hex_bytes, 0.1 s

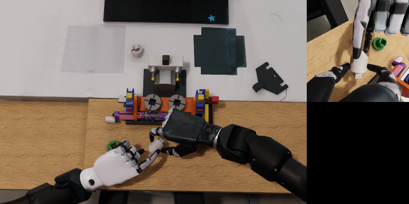R 12 1040 269, -56 81 -19, -73 -36 58, 29, tips 10 91 163, 10 143 177, -5 100 117, -19 108 113, -38 117 111. L -14 1034 250, 69 41 59, 62 -76 -21, 52, tips 9 94 159, 11 167 162, 26 112 111, 34 109 111, 57 108 108. Camera 1117, 0 94 35, 100 0 0

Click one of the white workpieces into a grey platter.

800800800800800800D108008008008008008008008008008008008008008008007FB7FF81E8008008003AD800800800800800800800800800800800800800800800
